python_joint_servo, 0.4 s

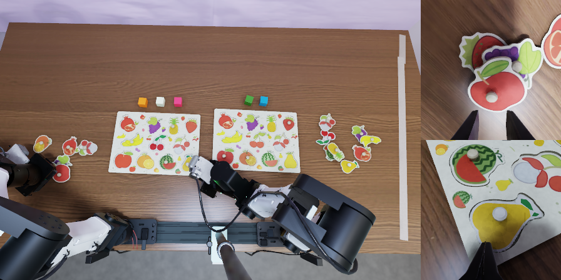R joints 53 98 17 42 -7 -7, 184 39 18, 36 70 -61, 90 -44 2, 0. L joints 57 88 50 -43 6 7, 164 478 61, 18 7 -98, 76 -64 9, 23. Camera 60 0 795, 29 -1 -96, 1 -100 1
right.servo_j([0.928, 1.704, 0.290, 0.742, -0.120, -0.119])
right.gripper.move(0.000)
left.servo_j([0.987, 1.543, 0.880, -0.748, 0.099, 0.118])
left.gripper.move(0.023)

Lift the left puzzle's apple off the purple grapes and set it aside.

right.servo_j([0.926, 1.712, 0.285, 0.679, -0.121, -0.122])
left.servo_j([1.052, 1.440, 0.742, -0.616, 0.185, 0.069])
left.gripper.move(0.024)
